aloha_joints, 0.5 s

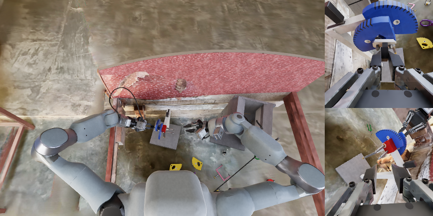R joints 36 14 -79 114 16 25 -42, 395 -117 466, 13 75 -65, 59 47 66, 28. L joints 125 42 -56 -99 -51 -27 28, 435 87 389, 4 -77 -64, -92 23 -32, 12. Camera 53 30 1549, 40 -1 -91, -1 -100 0
[2.182, 0.736, -0.983, -1.731, -0.896, -0.473, 0.486, 0.12, 0.627, 0.240, -1.383, 1.990, 0.282, 0.436, -0.732, 0.28]

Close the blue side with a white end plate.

[2.219, 0.827, -1.021, -1.609, -1.107, -0.421, 0.728, 0.00, 0.627, 0.240, -1.383, 1.990, 0.282, 0.436, -0.732, 0.29]
